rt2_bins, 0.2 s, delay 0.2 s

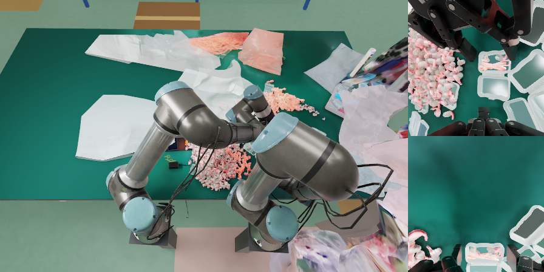R 379 -310 19, 41 -10 -91, 23 97 0, 63. L 467 -327 39, -20 -56 -81, 15 79 -59, 0. Camera -154 31 1078, 49 1 -87, 5 -100 2

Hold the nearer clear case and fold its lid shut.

0 128 128 128 128 128 128 70 128 128 126 128 128 128 255
